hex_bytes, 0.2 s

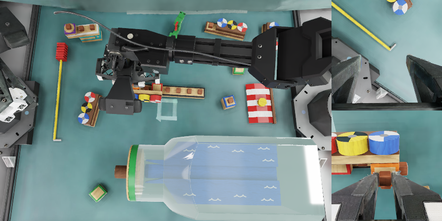R -84 593 206, 0 100 -1, -100 0 6, 13. L -292 457 129, 18 98 0, 67 -12 -73, 49. Camera 667, 1 98 21, 100 -1 0

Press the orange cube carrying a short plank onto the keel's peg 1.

80980383A8168177F0FFF8008008008008008003E9
